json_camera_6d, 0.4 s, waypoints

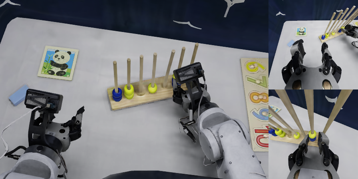R 132 -28 1024, -33 -60 72, 93 -33 15, 31. L -158 46 838, 16 -61 78, 98 17 -8, 58. Camera 988, 0 -40 -92
{"right": {"position": [0.132, -0.028, 1.024], "rotation": [-0.151, -0.723, -0.674, 0.930, -0.335, 0.151], "gripper": 0.031}, "left": {"position": [-0.158, 0.046, 0.838], "rotation": [0.083, -0.777, -0.624, 0.983, 0.167, -0.076], "gripper": 0.058}}

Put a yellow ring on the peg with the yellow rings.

{"right": {"position": [0.125, -0.034, 1.026], "rotation": [-0.155, -0.719, -0.677, 0.927, -0.342, 0.152], "gripper": 0.017}, "left": {"position": [-0.159, 0.046, 0.838], "rotation": [0.078, -0.777, -0.625, 0.985, 0.157, -0.072], "gripper": 0.058}}
